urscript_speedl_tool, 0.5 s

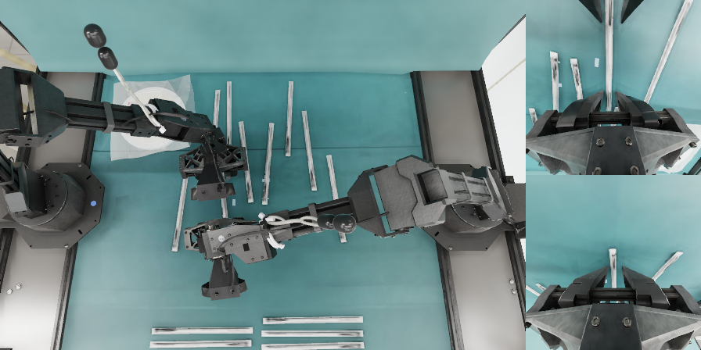R -94 776 99, -4 98 21, -99 -1 -12, 26. L -108 783 230, 3 98 -20, -99 0 -13, 25. Camera 796, 0 96 29, 100 1 0

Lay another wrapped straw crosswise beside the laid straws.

speedl(in_tool([0.000, -0.002, 0.001, 0.00, 0.00, 0.00]), a=5) # right
rq_move(156) # right
speedl(in_tool([-0.001, 0.000, 0.000, 0.00, 0.00, -0.01]), a=5) # left
rq_move(157) # left
